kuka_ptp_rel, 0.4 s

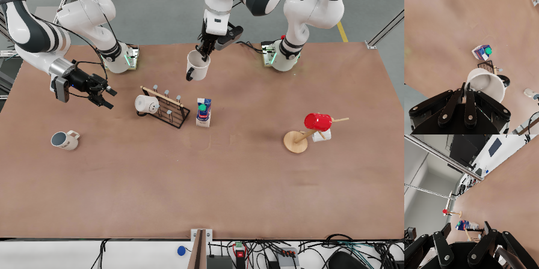R joints 27 -26 -24 -158 85 136 -60, 445 -348 306, 41 80 -43, 18 -53 -83, 88. L joints -28 -9 -33 -122 -10 123 -100, 257 32 348, 3 -18 -98, 70 -70 15, 9. Camera 823 31 938, -34 -2 -94, 0 100 -2

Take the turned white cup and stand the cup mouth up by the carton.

R: PTP_REL {A1 -3.96, A2 3.74, A3 6.90, A4 1.63, A5 -15.37, A6 2.38, A7 29.66}
R: GRIP(88.6)
L: PTP_REL {A1 0.28, A2 7.68, A3 -2.59, A4 -8.42, A5 5.85, A6 10.58, A7 -8.43}
L: GRIP(0.3)
